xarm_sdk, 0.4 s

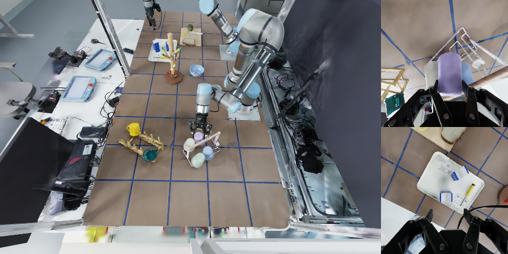R 802 -367 229, -1 1 -100, -51 86 1, 83. L 377 724 160, 5 56 -82, -96 25 12, 63. Camera 447 1137 1015, -2 -49 -87, -100 -1 3
right.set_servo_cartesian([801.9, -367.0, 229.1, 179.4, -0.2, -149.7])
right.set_gripper_position(808)
left.set_servo_cartesian([377.3, 724.1, 159.8, 171.9, 33.6, -109.3])
left.set_gripper_position(612)

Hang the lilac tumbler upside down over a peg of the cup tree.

right.set_servo_cartesian([801.9, -367.1, 228.8, 179.5, -0.2, -149.7])
right.set_gripper_position(812)
left.set_servo_cartesian([391.7, 727.2, 261.3, 172.2, 33.8, -109.1])
left.set_gripper_position(222)
